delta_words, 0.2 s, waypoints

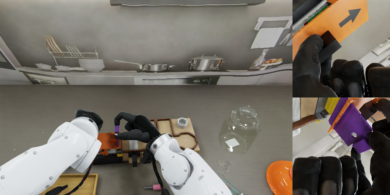R -85 543 435, -98 17 -9, 9 -1 -100, 23, tips -18 -132 176, -20 -173 175, -13 -137 112, 2 -131 102, 13 -132 90. L -171 584 430, 1 100 1, -13 -1 99, 13, tips 8 135 180, 2 165 177, 2 139 117, 13 138 107, 27 128 86. Camera 682, 1 68 73, 100 -1 0

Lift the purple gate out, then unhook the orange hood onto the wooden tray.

R right 5 up 27 near 5 tipaway 1 tipright 3 close 23t500500500 L right 0 tipaway 0 close 13t499500500i500500500
